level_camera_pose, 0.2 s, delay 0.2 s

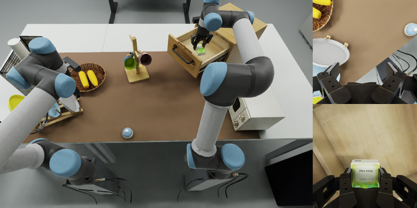R 279 726 868, 0 100 -2, 97 1 23, 42. L -414 713 505, 0 100 0, 78 0 -63, 85. Camera 1022, 1 85 52, 100 -1 0
R570681467500600498597501523042 L396678376500600500578500437085

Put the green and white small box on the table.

R570671468500600499597500523002
